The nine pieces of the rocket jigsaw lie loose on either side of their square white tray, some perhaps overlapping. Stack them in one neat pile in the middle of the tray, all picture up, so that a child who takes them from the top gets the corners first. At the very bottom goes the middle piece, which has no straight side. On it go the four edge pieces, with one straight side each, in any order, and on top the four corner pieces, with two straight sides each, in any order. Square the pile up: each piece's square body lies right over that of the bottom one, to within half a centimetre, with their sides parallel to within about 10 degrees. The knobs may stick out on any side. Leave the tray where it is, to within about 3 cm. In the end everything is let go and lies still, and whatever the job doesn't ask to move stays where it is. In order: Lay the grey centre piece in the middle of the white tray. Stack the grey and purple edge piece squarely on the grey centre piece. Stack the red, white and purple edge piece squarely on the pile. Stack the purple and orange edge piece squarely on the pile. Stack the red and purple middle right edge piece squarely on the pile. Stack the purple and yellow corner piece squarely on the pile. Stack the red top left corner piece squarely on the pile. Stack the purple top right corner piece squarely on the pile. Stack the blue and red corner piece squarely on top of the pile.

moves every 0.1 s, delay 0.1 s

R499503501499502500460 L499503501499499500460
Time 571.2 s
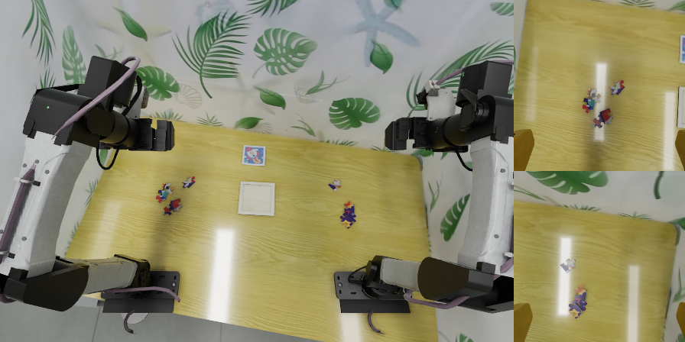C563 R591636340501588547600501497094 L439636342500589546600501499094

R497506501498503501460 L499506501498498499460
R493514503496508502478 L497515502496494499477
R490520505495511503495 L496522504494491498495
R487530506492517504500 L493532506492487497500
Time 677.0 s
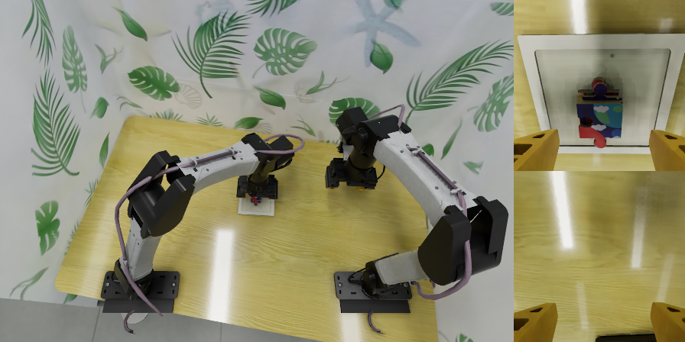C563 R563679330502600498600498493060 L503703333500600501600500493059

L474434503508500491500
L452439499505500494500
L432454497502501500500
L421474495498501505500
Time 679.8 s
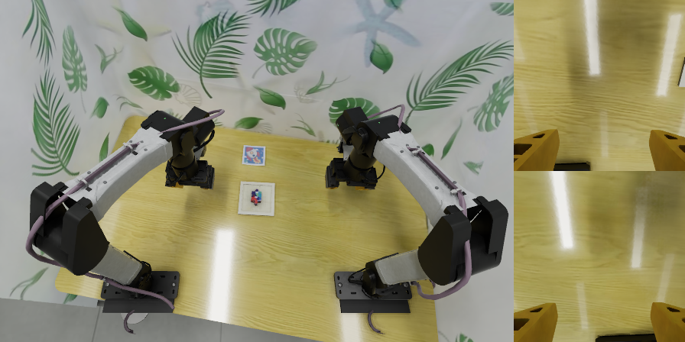C563 R563679330502600498600498493060 L460679331500600500600500492059

hold
hold
hold
hold
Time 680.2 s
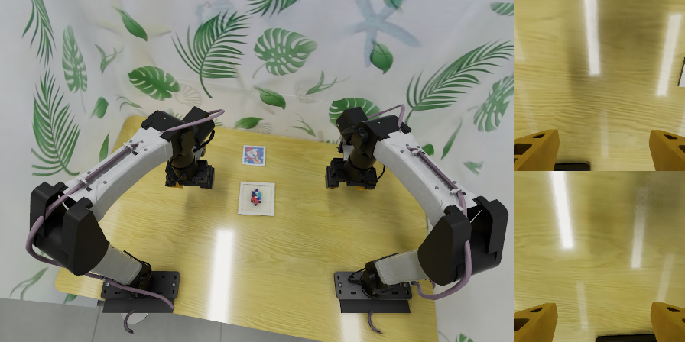C563 R563679330502600498600498493060 L460679331500600500600500492059

done
